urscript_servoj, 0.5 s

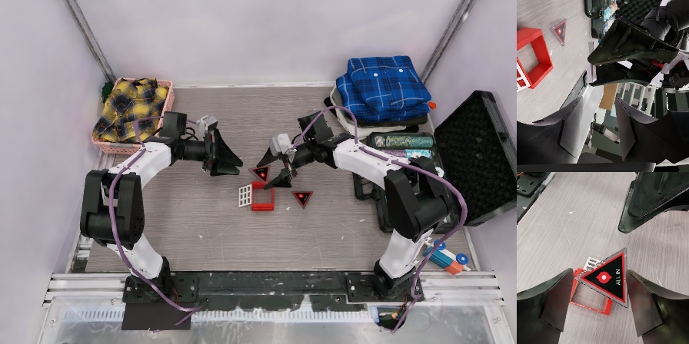R joints 29 102 67 -15 -68 -57, 278 20 150, -25 93 -27, 94 30 15, 61. L joints -8 96 60 -19 68 -38, 298 96 172, 8 -95 -31, 5 -30 95, 40. Camera -179 21 955, 50 2 -87, 0 -100 -2
servoj([0.5114, 1.7762, 1.1763, -0.2611, -1.1946, -0.9878]) # right
rq_move(81) # right
servoj([-0.1431, 1.6675, 1.0444, -0.3357, 1.1889, -0.6625]) # left
rq_move(140) # left

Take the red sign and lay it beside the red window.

servoj([0.5114, 1.7762, 1.1763, -0.2574, -1.1945, -0.9878]) # right
rq_move(118) # right
servoj([-0.2401, 1.7073, 0.9606, -0.0222, 1.1012, -0.8757]) # left
